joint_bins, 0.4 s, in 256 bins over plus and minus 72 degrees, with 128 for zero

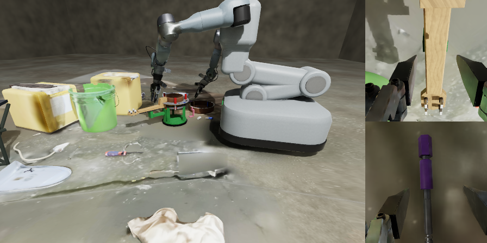R joints -13 21 -100 56 100 18 -21, 324 -615 54, 49 9 -87, 17 -98 0, 61. L joints -15 -73 80 -75 12 25 68, 523 69 208, 17 19 -97, -74 67 0, 42. Camera 43 1275 603, 20 -89 -40, -98 -22 0

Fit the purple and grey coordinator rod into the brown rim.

125 134 128 124 131 127 129 102 128 128 128 128 128 128 128 109
